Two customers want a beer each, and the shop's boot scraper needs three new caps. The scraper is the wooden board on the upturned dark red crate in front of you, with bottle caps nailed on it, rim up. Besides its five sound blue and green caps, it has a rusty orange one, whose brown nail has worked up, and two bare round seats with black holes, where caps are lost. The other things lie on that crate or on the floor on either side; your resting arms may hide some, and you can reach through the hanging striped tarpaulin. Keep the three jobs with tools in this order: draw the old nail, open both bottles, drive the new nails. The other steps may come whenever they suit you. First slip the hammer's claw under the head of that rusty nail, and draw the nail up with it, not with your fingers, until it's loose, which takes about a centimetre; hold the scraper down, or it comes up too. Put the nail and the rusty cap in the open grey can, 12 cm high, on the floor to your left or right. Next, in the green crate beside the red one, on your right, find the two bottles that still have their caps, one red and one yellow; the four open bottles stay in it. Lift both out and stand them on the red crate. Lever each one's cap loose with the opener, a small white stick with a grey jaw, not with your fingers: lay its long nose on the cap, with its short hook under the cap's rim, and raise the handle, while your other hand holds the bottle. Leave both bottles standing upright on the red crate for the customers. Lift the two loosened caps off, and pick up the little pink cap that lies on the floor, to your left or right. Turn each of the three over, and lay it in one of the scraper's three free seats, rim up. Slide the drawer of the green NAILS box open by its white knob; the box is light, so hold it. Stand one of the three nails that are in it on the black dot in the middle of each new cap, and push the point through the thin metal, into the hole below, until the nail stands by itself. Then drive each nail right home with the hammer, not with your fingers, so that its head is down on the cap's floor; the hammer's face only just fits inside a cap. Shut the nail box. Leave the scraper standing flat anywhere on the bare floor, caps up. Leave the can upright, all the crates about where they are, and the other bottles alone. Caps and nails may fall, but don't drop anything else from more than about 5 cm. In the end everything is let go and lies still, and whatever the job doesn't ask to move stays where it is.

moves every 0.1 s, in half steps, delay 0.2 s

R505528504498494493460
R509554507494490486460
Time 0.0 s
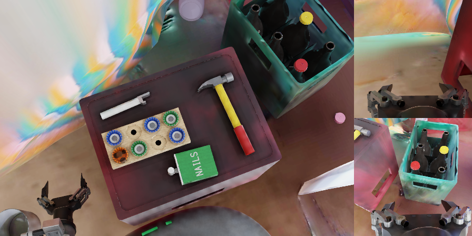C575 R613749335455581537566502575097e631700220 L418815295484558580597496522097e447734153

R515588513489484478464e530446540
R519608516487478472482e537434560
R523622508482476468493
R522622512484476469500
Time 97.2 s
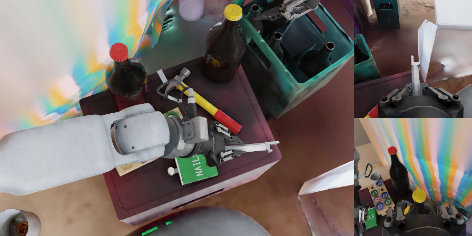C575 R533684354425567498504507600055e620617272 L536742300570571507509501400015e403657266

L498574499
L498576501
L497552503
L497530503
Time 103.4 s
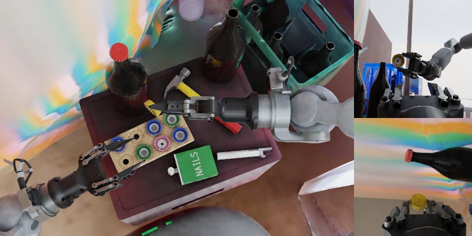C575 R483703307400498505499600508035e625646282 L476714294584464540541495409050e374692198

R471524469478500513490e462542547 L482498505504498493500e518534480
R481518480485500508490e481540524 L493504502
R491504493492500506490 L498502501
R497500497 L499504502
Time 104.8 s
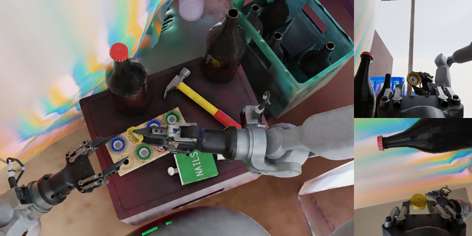C575 R476710299401488506487599489035e614653297 L471714295581457540542495409050e379702194

hold
L519488514501498498500
L541474526503494497500
L544468523e523538500
L536474514e525540492
L514484510
L505490504
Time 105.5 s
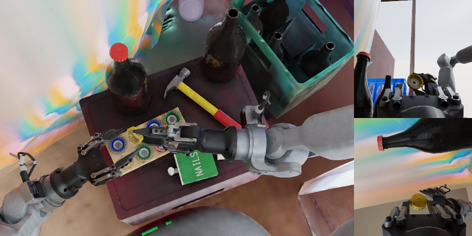C575 R476710299401488506487599489035e614653297 L479710300580456541544496410050e381706195

hold
hold
hold
L500498500500500500460
L500500500500500500460
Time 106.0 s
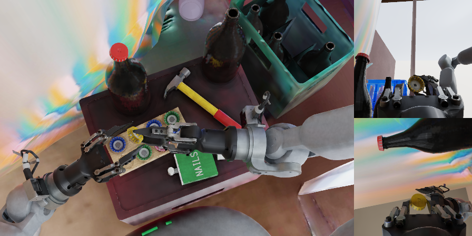C575 R476710299401488506487599489035e614653297 L479709300579455541544496410050e383707194

L500500500500500500461
L500500500500500500466
L500500500500500500466
L500500500500500500466
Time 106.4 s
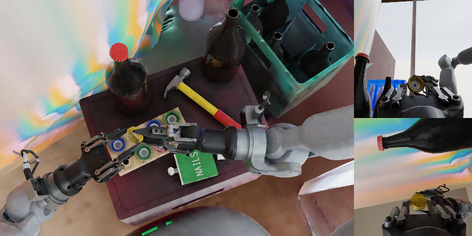C575 R476710299401488506487599489035e614653297 L479709300579455541544496410035e383707194

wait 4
L500500500500500500514
L500500500500500500512
L500500500500500500510
hold
hold
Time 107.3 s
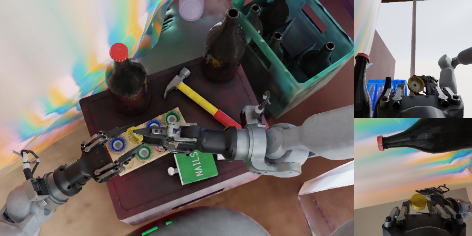C575 R476710299401488506487599489035e614653297 L479709300579455541544496410046e382707194

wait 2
L498500499499494504500
L498500499498488508500
L497498495497482512500e497490449
L498496493496478513500e501490438
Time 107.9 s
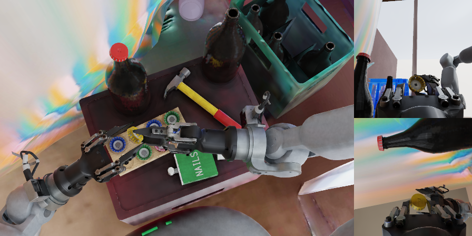C575 R476710299401488506487599489035e614653297 L479709301579458545548496413046e382706191

L496492493496476513500
L498492493498476516500
L502492492498482514500
L502492492497486510500e504494462
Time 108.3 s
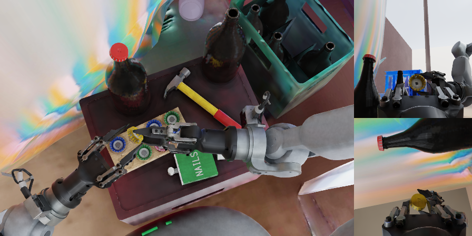C575 R476710299401488506487599489035e614653297 L478710301574469560564501423046e381703181

L501494496498490506500e509504467
L499494498499492502500
L498496499
hold
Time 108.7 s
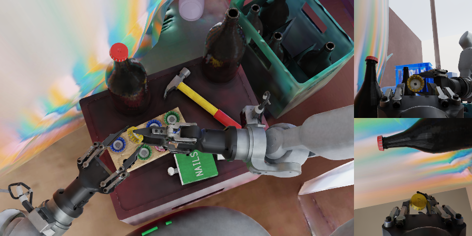C575 R476710299401488506487599489035e614653297 L478709300570473567570503428046e381701176

hold
hold
L500500500500500500460
L500500500500500500460
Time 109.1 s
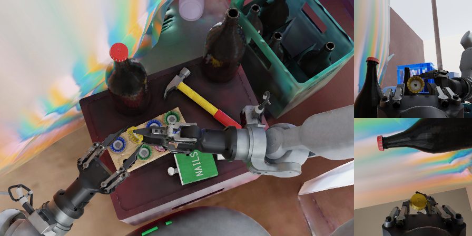C575 R476710299401488506487599489035e614653297 L478709300569473567570503429046e381701175

L500500500500500500466
L500500500500500500466
L500500500500500500466
hold
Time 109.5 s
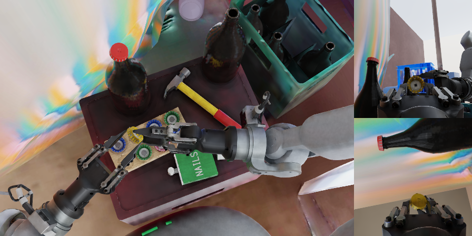C575 R476710299401488506487599489035e614653297 L478709300569473567570503429035e381701175

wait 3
R500500500500500500517
R500500500500500500516
R500500500500500500514
R500500500500500500505
hold
hold
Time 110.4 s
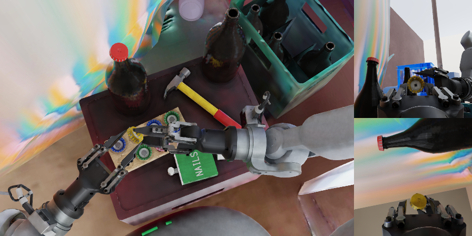C575 R476710299401488506487599489050e614653297 L478709300569473567570503429035e381700175

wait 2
R518502501 L487506486
R535504500 L474510474499502502490
R538494519516504481500 L474528474489514524490
R532484536529506462500e607494362 L476540481483524545490e467424491
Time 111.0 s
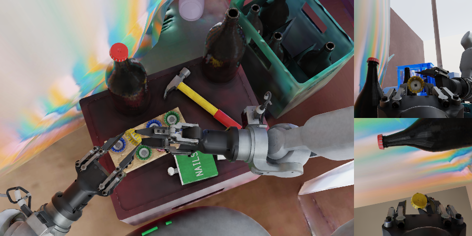C575 R479710298401488505487598488050e619652291 L476710297570474566569503428035e379696174

R512460545536508460500e598522357 L481530493483528553490e474438503
R496450551538508461500 L492524500481528553490
R485446546538504459500 L495520503484530551490
R481448545539504457500 L496524501484530551490
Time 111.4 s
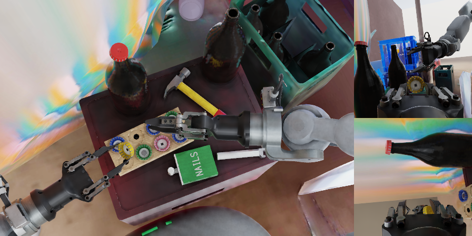C575 R482708307402519509520597512050e631651275 L472720294585512552551513415035e374687176

R480450540541502457500 L493524504482528551490
R479454538541500456500 L495524505482528549490
R479458538540500453500 L494526507482530549490
R477458537541500451500e429388553 L496528505482530551490
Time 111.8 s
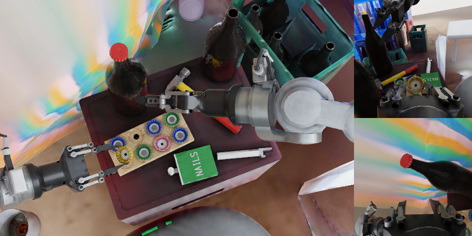C575 R480699317414546521550579535050e629643275 L471727293581551528524514404035e373688190

R477460537541500451500e418390548 L496530507482528551490
R476454541542500454500 L497536503482530551490
R480462536536500460500 L497544503486522536490
R481468530528498468500 L499546502490512520490e506464560
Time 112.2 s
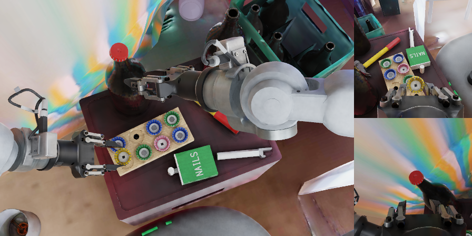C575 R477692325434565538574544551050e615622284 L470734293559581503499505400035e375688213

R488480522519500478500e451470520 L496540499493504510490e495464526
R491484516514500485500e471496523 L498528501
R493492504506500493500 L498514499
R495494503 L500504500
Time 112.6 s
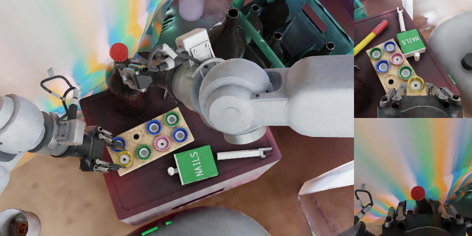C575 R475688330446569548579523556050e603610287 L469742293551586497493500400035e376684224

hold
hold
hold
hold
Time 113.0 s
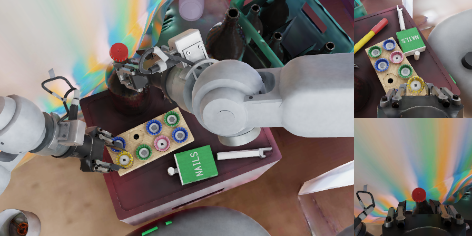C575 R474687330447569549580521556050e601610289 L469742293551586496493500400035e376684224

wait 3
R489514518496498501500 L500516500
R476530533494498500500 L500530500497500503490
R480532534 L499528498e499482512
R481526522e484530535 L500518500e495474509
R489514509e498536529 L494512500
R495500503 L496510499
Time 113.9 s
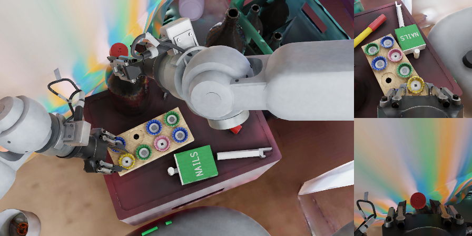C575 R470693336447571547580522556050e597612293 L470747293550587495493499400035e377683225

R498494501 L498506499
Le496474507
Re507516506 Le496474507
Re507516506 L496504499
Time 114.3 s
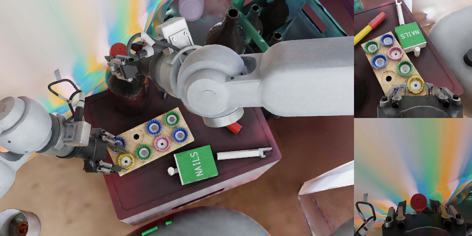C575 R469694336446570546579523556050e597616296 L470748293550586495493499400035e376681226

L498504499
L498504499
L496504499
L496502499
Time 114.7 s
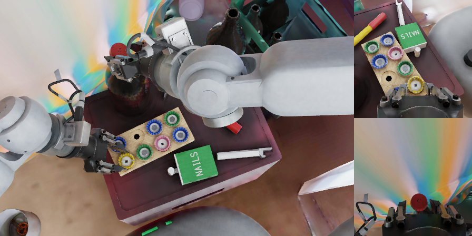C575 R469694336446570547579523556050e597617297 L470748293550587495493499400035e376678226

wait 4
R500500500498500499460 L498502499499500502514
R500500500498500499460 L498502499499500502508
R499498502500500500461 L500502500500500500505
R500500500500500500466
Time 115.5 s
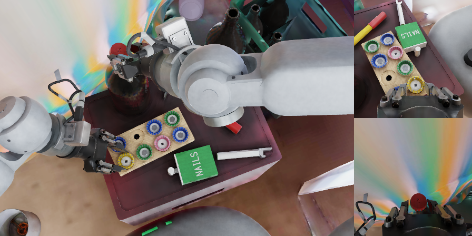C575 R469694336446571546579523556036e598617297 L469748293549587495493498400043e376678226

R500500500499500502466 L503498503
R500500500499500502466
R501480498 L504478501
R501460498 L502460501
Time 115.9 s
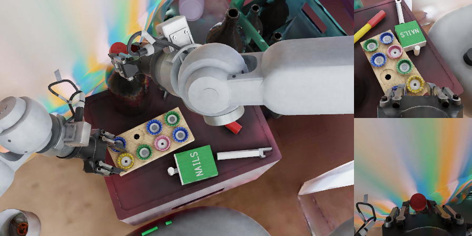C575 R469693336446570546579524556036e599618296 L469748293549587495493498400042e375678226

R504456485485496523490 L507432504510492480500
R511464470471494544490e606600471 L512418508517486461500e472494415
R525486463463494552490e619630461 L509430507521480454500e472502392
R523496461462494554490 L514442508522480450500
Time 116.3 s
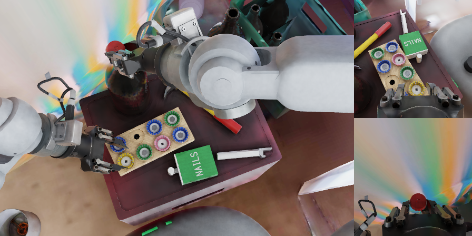C575 R470687332435566537573540556036e607625292 L470737294561579503500504400042e373678218

R525506461463494552490 L514450502521480448500
R526514459463494550490 L513448504523478448500
R527522462461494549490 L512448503523478448500
R525526461461494549490 L514448502521480446500
